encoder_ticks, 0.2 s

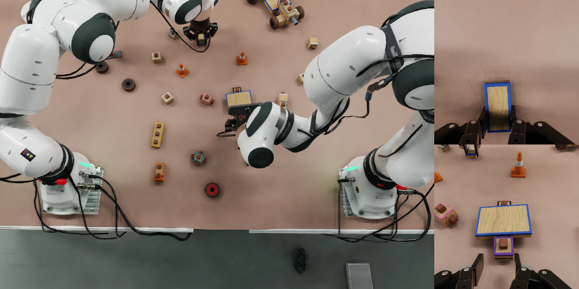R joints 51 18 27 -141 -88 133 147, 197 -81 48, 67 9 -74, 13 -99 0, 44. L joints -38 49 -3 -85 5 135 -53, 554 78 10, 0 0 -100, 17 -99 1, 31. Camera -264 -1 1123, 31 1 -95, 1 -100 0
2632,2258,2358,443,1047,3560,3715,44,1620,2602,2013,1080,2110,3583,1445,31

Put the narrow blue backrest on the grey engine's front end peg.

2574,2176,2351,416,1150,3680,3572,45,1620,2602,2013,1080,2110,3583,1445,0
